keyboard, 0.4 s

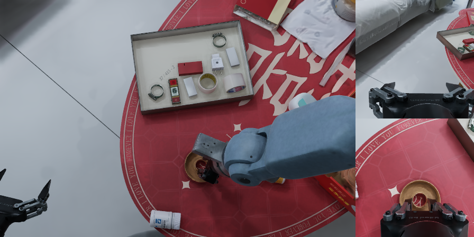R 60 1083 165, -24 97 9, 36 0 93, 32. L -329 972 128, 20 59 78, 97 -3 -23, 104. Camera 1101, 0 97 25, 100 0 0

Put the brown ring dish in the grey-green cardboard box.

R> r24 x32
